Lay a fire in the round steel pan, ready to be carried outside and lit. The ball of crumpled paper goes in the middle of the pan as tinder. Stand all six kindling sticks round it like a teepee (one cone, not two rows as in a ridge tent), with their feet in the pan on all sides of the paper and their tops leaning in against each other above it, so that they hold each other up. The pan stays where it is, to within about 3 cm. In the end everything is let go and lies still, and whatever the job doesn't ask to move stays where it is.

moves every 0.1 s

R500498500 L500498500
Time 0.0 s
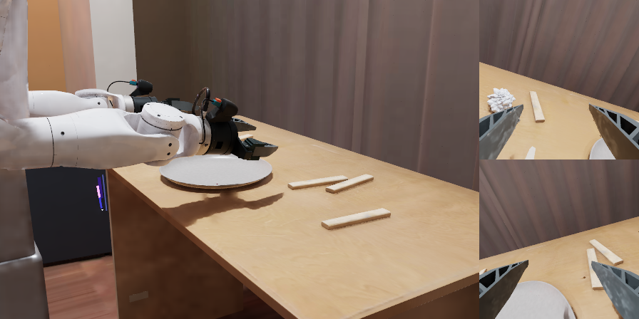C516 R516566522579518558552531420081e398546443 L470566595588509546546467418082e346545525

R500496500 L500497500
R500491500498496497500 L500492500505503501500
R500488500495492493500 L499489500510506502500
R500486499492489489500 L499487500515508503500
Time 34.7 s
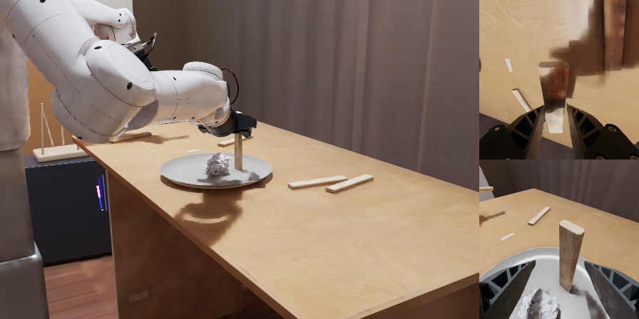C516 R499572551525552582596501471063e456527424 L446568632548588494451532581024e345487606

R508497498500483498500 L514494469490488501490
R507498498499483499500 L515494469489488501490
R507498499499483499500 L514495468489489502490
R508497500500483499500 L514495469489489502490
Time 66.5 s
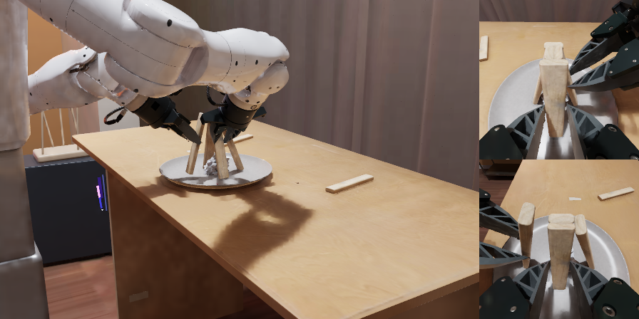C516 R490572538467573560587499549024e472512432 L477573536565567536549500413024e367547547

hold
hold
L502502501
L504504503
L504503503
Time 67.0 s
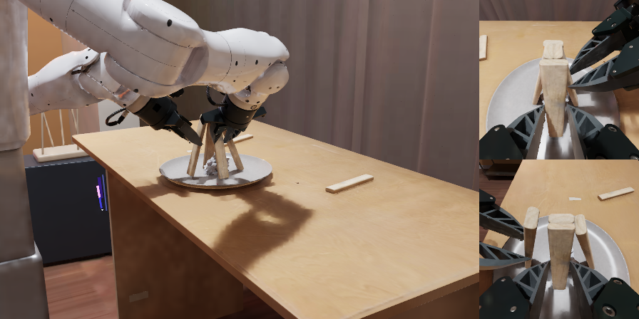C516 R490572538467573560587499549024e472512432 L478574537564567536549500413024e367547547

L503503503e497501492
L503504503e495501490
L500506501
L500504501
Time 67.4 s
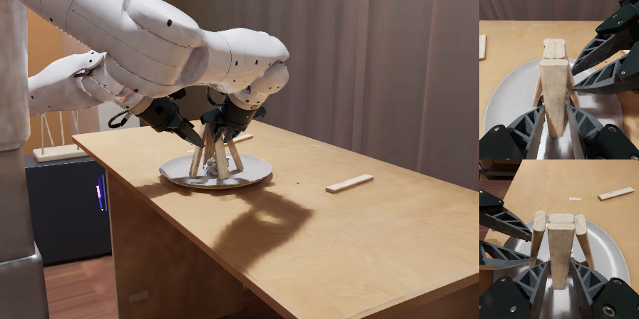C516 R490572538467573560587499549024e472512432 L479575538565567536549500413024e366548545

hold
hold
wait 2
L500500500500500500514
L500500500500500500513
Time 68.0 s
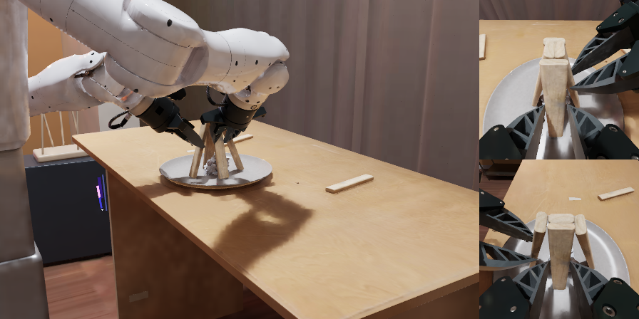C516 R490572538467573560587499549024e472512432 L479575538564567536549500413030e366548545

L500500500500500500511
hold
hold
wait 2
R500500500500500500514 L497497498
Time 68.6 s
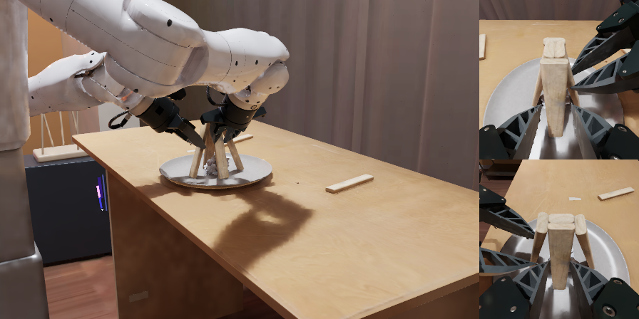C516 R490572538467573560587499549024e472512432 L479575538564567537549500413035e366548544

R500500500500500500513 L494494496
R501496497500500500511 L488488492
R503493494 L483483490
R503494495e501497497 L489488492e490501491
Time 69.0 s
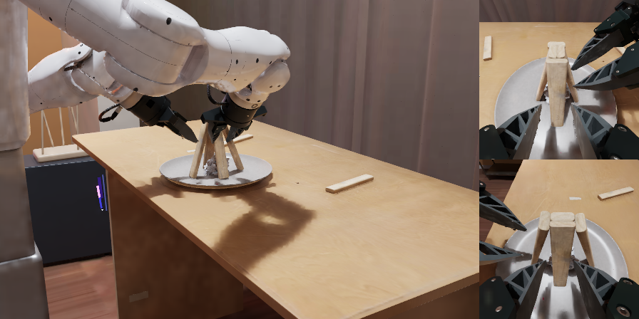C516 R491571536467573560587499549035e472512431 L474571536564567537549501413035e364548543

R506488492 L493490494e492501489
R503489494e501496495 L496494497e497500499
R504493497e501497498 L498496499e502499508
R503490494 L497493499
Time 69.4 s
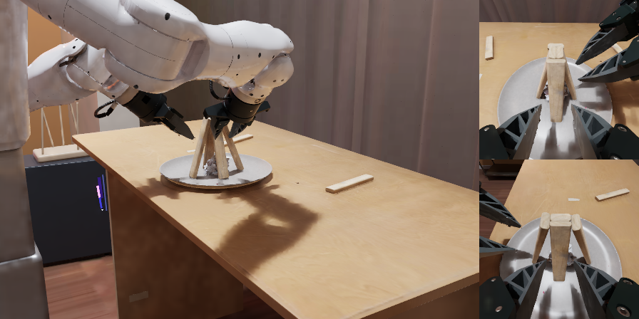C516 R492568534467573560587499549035e472510429 L473569535564567537549500413035e362548543

R505488491 L494484500503506499515
R508487492 L492479501504512499515
R508489492499497497515 L493480508506516499509e485496526
R510489492499494495515 L496480513507518499500e487492537
